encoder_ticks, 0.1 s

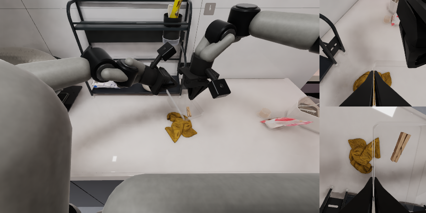R joints -71 42 -59 -100 -11 -65 -83, 412 -46 235, -7 10 -99, -36 92 12, 2. L joints -52 66 -56 -129 59 22 -20, 463 7 245, 29 -81 -51, -94 -35 3, 2. Torso joints 636. Base. Camera 62 58 550, 69 0 -72, 0 -100 0
1244,2525,1377,911,1924,1307,1105,2,1461,2795,1413,584,2719,2299,1819,2,636,0,0,2048

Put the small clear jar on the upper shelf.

1243,2525,1377,911,1924,1306,1105,28,1460,2795,1414,587,2720,2299,1815,0,636,0,0,2048
